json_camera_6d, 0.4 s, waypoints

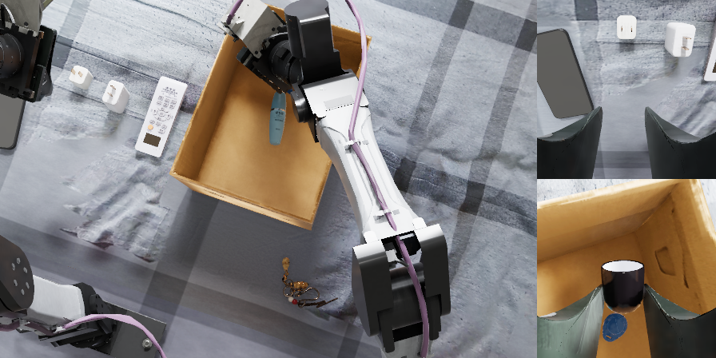R 1 -198 944, -51 -44 74, 60 -80 -6, 35. L -339 -141 850, 14 -17 98, 94 33 -8, 40. Camera 965, 0 -18 -98
{"right": {"position": [0.001, -0.198, 0.944], "rotation": [-0.620, -0.413, -0.667, 0.599, -0.798, -0.063], "gripper": 0.035}, "left": {"position": [-0.339, -0.141, 0.850], "rotation": [0.307, -0.929, -0.207, 0.942, 0.328, -0.076], "gripper": 0.040}}

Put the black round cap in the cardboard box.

{"right": {"position": [0.002, -0.190, 0.973], "rotation": [-0.636, -0.447, -0.629, 0.603, -0.796, -0.044], "gripper": 0.050}, "left": {"position": [-0.339, -0.141, 0.850], "rotation": [0.307, -0.929, -0.208, 0.941, 0.328, -0.076], "gripper": 0.040}}
